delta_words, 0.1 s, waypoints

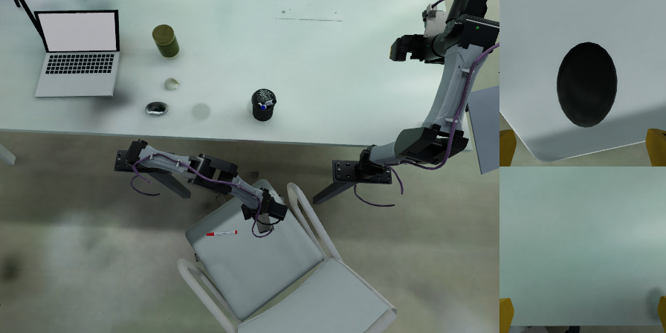R 471 714 528, 1 89 46, 100 1 -5, 93. L 39 1226 139, 1 100 -1, -96 1 -28, 85. Camera 1028, 0 97 26, 100 0 0

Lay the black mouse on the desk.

R right 0 L left 6 down 2 away 1 tipleft 1 close 1
